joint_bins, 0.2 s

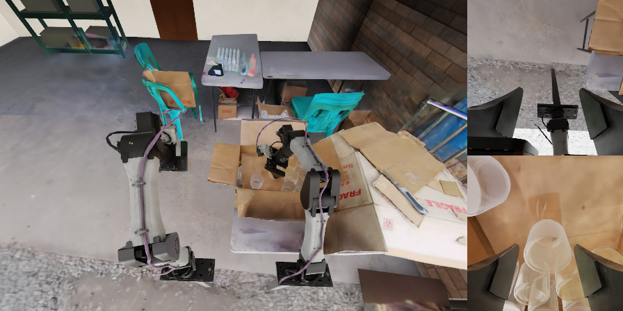R joints 7 124 112 -71 -20 -70, 428 -147 189, 6 36 -93, 98 -20 -1, 82. L joints 12 85 111 -87 5 9, 276 280 403, 50 2 -87, 4 -100 0, 87. Camera -93 44 958, 62 2 -79, 4 -100 0

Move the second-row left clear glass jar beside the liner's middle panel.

128 127 127 128 128 128 241 128 128 128 128 128 128 255
